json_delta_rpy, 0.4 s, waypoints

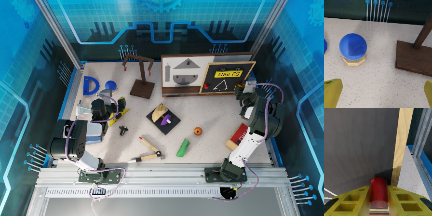R 469 -451 111, 97 4 -25, 4 -100 -1, 18. L 393 269 107, 93 -15 -35, -11 -98 14, 93. Camera -158 -4 961, 50 0 -87, -1 -100 -1

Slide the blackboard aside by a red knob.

{"right": {"position": {"x": -0.8, "y": -20.7, "z": -1.7}, "rotation": {"roll": 0.5, "pitch": 0.6, "yaw": -0.6}, "grip": 0.15}, "left": {"position": {"x": 0.1, "y": 0.0, "z": 0.2}}}
